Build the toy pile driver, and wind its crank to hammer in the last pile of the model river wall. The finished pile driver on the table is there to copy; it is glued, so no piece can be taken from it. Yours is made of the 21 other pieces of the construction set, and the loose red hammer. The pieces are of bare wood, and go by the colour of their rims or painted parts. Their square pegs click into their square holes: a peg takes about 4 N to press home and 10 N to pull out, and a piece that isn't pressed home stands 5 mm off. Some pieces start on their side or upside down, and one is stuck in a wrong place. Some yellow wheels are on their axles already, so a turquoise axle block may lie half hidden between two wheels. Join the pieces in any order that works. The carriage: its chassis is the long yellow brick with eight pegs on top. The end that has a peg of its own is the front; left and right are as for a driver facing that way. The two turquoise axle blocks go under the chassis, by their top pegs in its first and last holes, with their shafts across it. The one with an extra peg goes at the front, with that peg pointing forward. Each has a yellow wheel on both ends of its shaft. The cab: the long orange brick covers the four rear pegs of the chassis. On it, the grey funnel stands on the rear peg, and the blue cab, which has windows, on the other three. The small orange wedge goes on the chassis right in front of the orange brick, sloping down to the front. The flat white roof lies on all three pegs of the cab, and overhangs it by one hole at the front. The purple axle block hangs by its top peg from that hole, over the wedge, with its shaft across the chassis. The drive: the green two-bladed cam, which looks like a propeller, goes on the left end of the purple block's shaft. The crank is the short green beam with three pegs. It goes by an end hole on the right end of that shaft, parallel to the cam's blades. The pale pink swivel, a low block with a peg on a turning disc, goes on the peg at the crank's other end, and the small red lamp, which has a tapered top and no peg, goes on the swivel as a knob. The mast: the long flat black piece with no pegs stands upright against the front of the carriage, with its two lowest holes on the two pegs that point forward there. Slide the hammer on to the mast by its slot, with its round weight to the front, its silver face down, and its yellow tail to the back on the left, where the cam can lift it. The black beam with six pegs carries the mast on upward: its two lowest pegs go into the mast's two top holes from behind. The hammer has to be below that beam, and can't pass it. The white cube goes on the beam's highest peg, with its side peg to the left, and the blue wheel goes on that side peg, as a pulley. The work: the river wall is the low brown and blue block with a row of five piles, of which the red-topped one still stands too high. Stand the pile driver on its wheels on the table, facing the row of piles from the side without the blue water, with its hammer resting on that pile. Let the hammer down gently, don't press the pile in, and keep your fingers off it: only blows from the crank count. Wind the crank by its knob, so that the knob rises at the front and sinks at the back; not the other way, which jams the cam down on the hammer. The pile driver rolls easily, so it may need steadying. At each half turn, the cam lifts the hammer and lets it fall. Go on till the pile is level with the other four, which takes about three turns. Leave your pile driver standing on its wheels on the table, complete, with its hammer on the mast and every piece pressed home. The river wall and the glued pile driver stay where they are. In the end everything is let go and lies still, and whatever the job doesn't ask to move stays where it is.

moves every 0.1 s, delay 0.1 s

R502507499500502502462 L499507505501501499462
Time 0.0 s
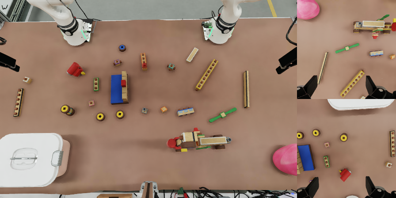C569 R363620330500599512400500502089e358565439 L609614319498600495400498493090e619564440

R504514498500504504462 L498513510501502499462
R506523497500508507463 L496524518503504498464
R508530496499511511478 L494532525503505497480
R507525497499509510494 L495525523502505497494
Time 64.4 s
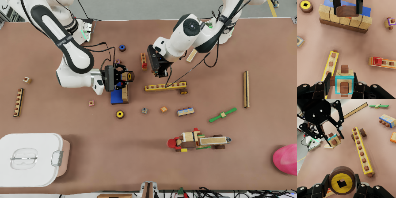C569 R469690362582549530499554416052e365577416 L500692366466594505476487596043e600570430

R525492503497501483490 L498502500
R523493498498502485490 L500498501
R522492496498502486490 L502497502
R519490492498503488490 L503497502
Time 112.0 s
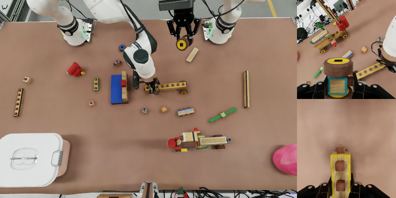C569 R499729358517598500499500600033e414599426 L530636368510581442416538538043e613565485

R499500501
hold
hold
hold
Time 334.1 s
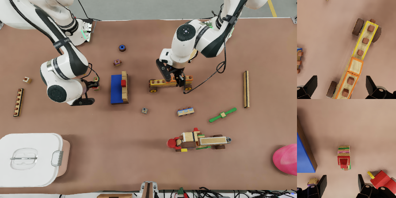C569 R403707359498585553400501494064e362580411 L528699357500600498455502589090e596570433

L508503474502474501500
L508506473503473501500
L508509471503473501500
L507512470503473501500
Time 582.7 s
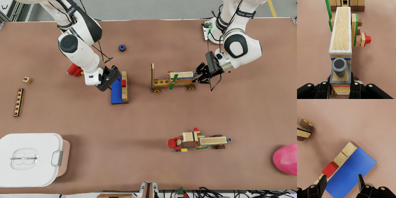C569 R441693350521598503429517432064e359570427 L557711365430571494493501600032e611566434

R466484507502517509500
R461483508501519510500
R459482510501521510500
R467485509501517508500
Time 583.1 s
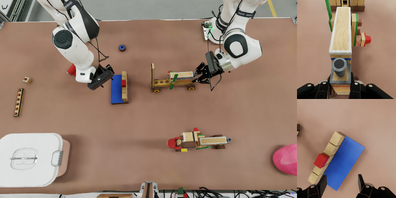C569 R432690352514599503419514444064e362566435 L557711365430571494493501600032e611566434

R462484511500519509500 L496499500
R460484514500521510500 L493499499
R468487512499518508500 L493500499
R463486513499519509500 L489500498
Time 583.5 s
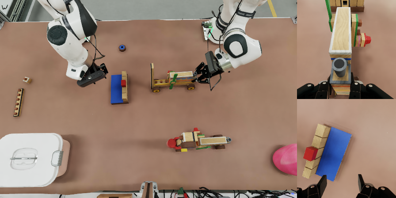C569 R421688355506600504408507461064e369564446 L556711366430571495493501600032e611566434

R461486516499522509500 L485500497
R468487513499518507500 L486501496
R466487515498519507500 L483501494
R465487519498521507500 L481501492
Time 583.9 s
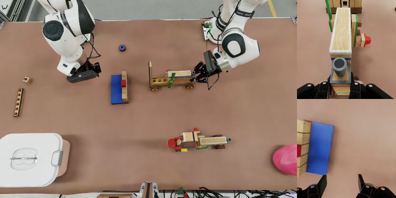C569 R412686359499600505403500475064e374564454 L554710367429571496495500600032e611566434

R472489517498518505500 L484502490
R471489521497519506500 L481502488500497500490
R470489525497522506500 L479503487500496500490
R477490522497518504500e516507542 L483504487499496500490
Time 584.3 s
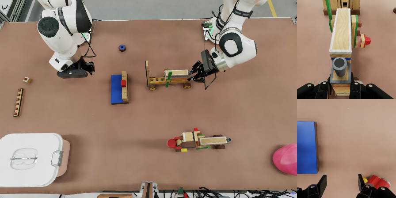C569 R402686363493600506401493493064e379564463 L550710368429570497496500600032e610566435

R474491524496519505500e516509546 L481506486499496499490
R473492528496521505500 L480507486499496499490
R480493524497517503500 L483508486500496499490
R479495527496519504500 L480508485500496499490
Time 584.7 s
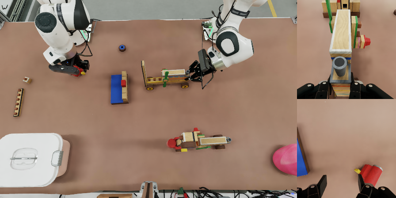C569 R393686370487599507402486511064e383566471 L546709368429570497497501600032e609566435

R477496530496521504500 L479510485500496499490
R483496526496517503500 L482511485500496500490
R481498529495519503500 L481512484500496500490
R481500532495522504500 L481513484500496499490
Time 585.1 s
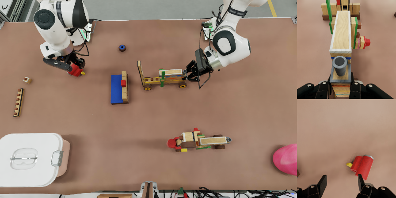C569 R386687377483598509406481528064e386569479 L541707368429570497497501600032e608566435

R480504536495525504500 L481513484500496499490
R480507536495525504500 L482513484500496499490
R487504527495519503500 L486514484500496499490
R491506522494517503500 L490514485500495499490
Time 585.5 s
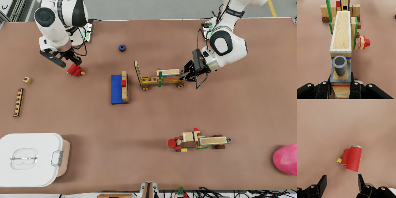C569 R379690387479597512416476549064e390572487 L538707367429570497497501600032e606567435

R495507517495516502500 L493514485500495499490
R499506514495513501500 L494514485500495499490
R500507510496511501500 L495514485500496499490
R501507506496510500500 L495514485500496499490
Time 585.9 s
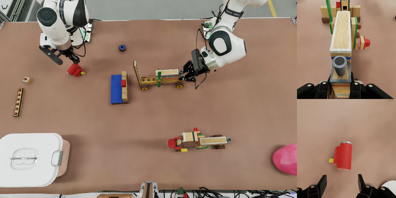C569 R375693392477596513425474561064e392575491 L537707367428570497496500600032e606567434

R502507503496508500500 L496514486500496498490
R502507500496506499500 L498513489500497498490
R502507497495504499500 L501511493
R502507496496502498500 L503507497
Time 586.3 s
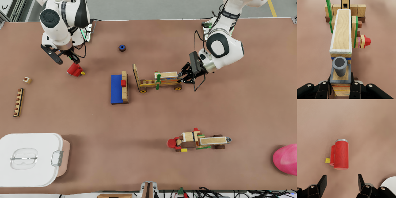C569 R375696395476596515430472565064e393575491 L535710364429570495493500600032e604568432

R502508496496502498500 L503502499
R503508496497502498500 L504500501
R504506496497502497500 L504500502
R505504496497502497500 L504500502
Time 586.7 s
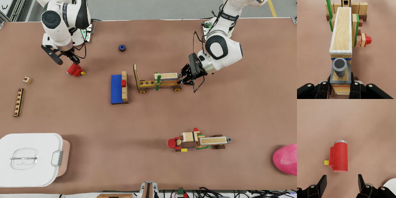C569 R373698395475596514430472566064e394576491 L535711363429571495493500600033e603569430

R507502496497502496500 L504500502
R507502496497501496500 L504500502
R507501496497501497500 L504500502
R507501496497501497500 L504500502
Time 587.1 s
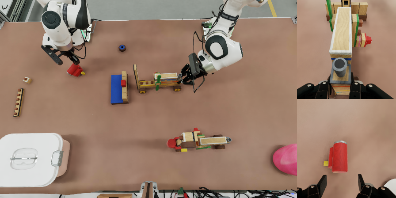C569 R373699395475596513431473567064e394576491 L535711363429571495493500600032e603569430

R506501497498500497500 L504499502
R504500498 L504499502
L504499502
L504499502
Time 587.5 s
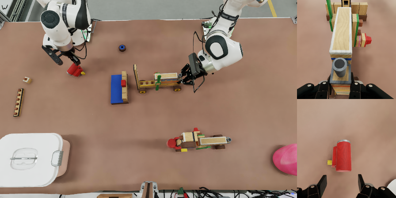C569 R375699394478597512431476568064e394576491 L535711363429571495493500600032e603569430

L504499502
L504499502
L504499502
L504499502
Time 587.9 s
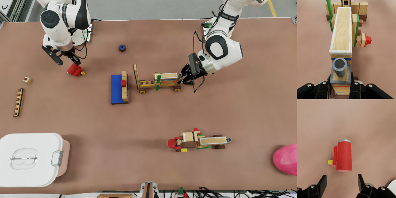C569 R375699394478597512430476568064e394576491 L535711363429571495493500600032e603569430

L504499502
L504499502
L502500501
L501500501
L501500501500500500532
L501500501500500500532
L501500501500500500532
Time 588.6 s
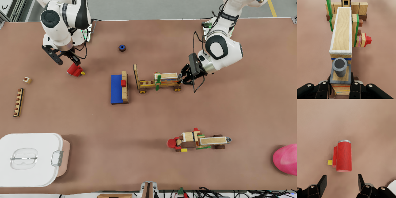C569 R375699394478597511430476567064e394576492 L535711363430571494493500600037e603569430

L498499502500501501523
L494497504500501502511
L493497504
L493497505
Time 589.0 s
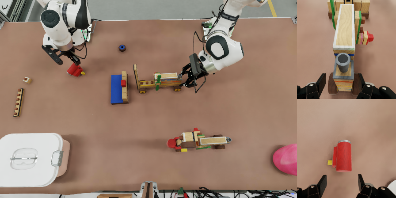C569 R375699394478597511430476567064e394576492 L536712362430572493491501600064e603569430

L494498505
L495498504
L497499503
L498499501
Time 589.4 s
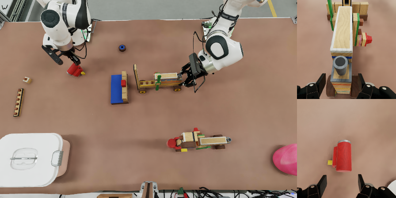C569 R375699394478597511430476567064e394576492 L535711363429571494492501600064e603569430

hold
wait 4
R499505501501501500510
R498510502501501500510
R497516502501501500509
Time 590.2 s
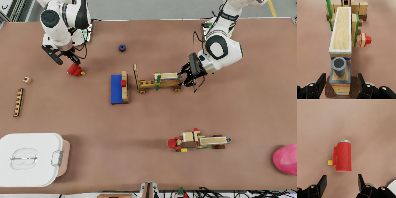C569 R375699394478597511430476568068e394576492 L535711363429570494493501600064e603569430

R497522502
R497527500
R497528500
R499523499
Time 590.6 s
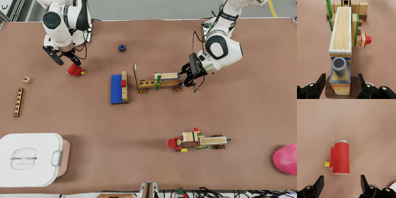C569 R373703395477597511431476568073e394576490 L535711363429570494493501600064e603569430

R501521499
R502519498
R503519498e501493477
R503517499e502495479
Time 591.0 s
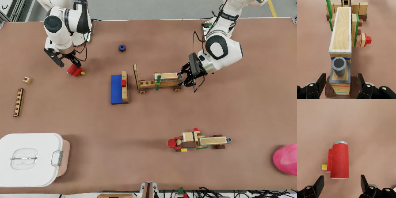C569 R371708396477597511431475568073e394574486 L535711363429570494493501600064e603569430

R503516498
R502515498
R502515498
R503514498
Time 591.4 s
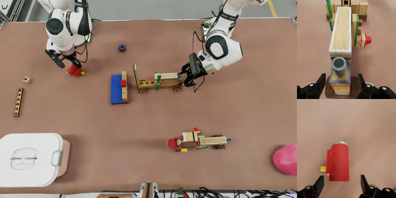C569 R370710396476596511431475568073e395574483 L535711363429570494493501600064e603569430

R504512498
R506510498
R506508498
R506507498
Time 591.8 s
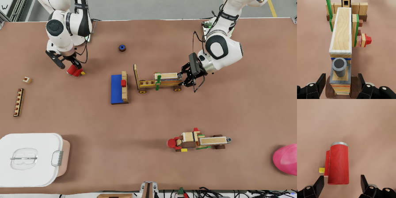C569 R370712396476596512432475568073e395573481 L535711363429570494493501600064e603569430

R506507498
R506507497
R505506498
R505504498
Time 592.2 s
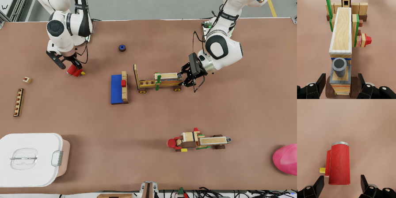C569 R371713396477597512431475568073e395573480 L535711363429570494493501600064e603569430

R504502499
R503500498
R502499498
R501498498
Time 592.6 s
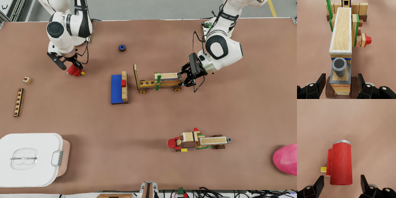C569 R372714396479597512431476568073e394572478 L535711363429570494492501600064e603569430

R500498499
hold
R498499501
R498499501
R498499501
R498499501
R498499501
R498499501
R498499501500500501460
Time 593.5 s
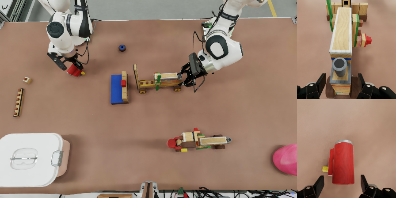C569 R372714395479597512431476568073e394572478 L535711363429570494492501600064e603569430

R498499501500500501460
R498499501500500501460
R498499501500500501460
R498499501500500501460
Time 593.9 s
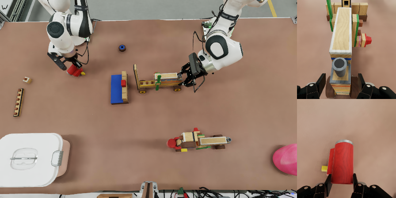C569 R372714395479597512431476568043e394572478 L535711363429570494492501600064e603569430

R498499501500500501460
R498499501500500501460
R498499501
R498499500
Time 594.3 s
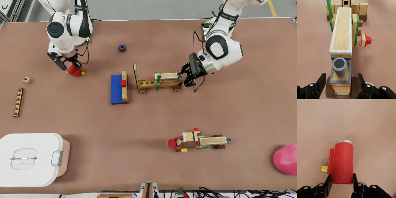C569 R372714396479597513431476568043e394572478 L535711363429570494492501600064e603569430

R498499499
hold
hold
hold
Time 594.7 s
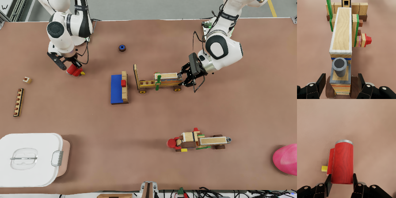C569 R372714396478597512431476568043e394572478 L535711363429570494492501600064e603569430

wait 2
R500496500
R500492500
R500487500
R501482499
R502475498499500499490
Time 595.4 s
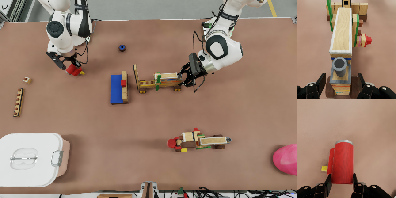C569 R371712396477597513432475569043e395573481 L535711363429570494492501600064e603569430

R504468498499500497490
R512461495500502492490
R519455492501503486490
R534450486502506481490
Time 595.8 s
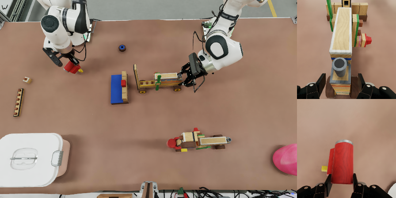C569 R372704396480597513433477570043e395575488 L535711363429570494492501600064e603569430

R547447481503507477490
R559447478504508476490
R566448476505509475490
R569450475505509476490
